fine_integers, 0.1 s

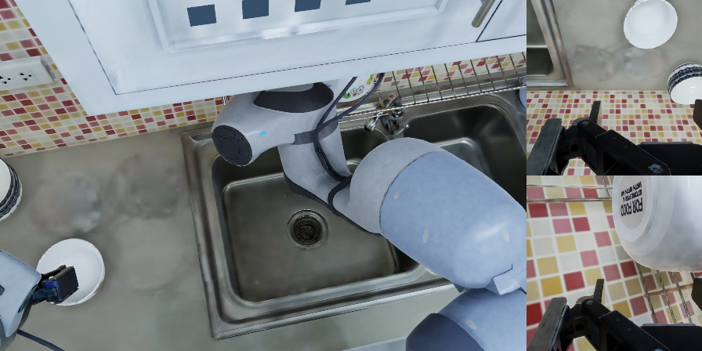R 712 -174 330, 74 -51 -44, -36 26 -90, 84. L 345 313 403, 48 1 -88, -2 100 0, 88. Camera 141 18 1113, 38 -8 -92, -20 -98 0
71171,-17397,33049,-10640,20560,-12742,8425,34534,31273,40286,-284,26461,6,8800

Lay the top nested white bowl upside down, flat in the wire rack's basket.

69383,-14324,34659,-10724,20602,-12607,8413,34534,31274,40290,-283,26460,7,8800
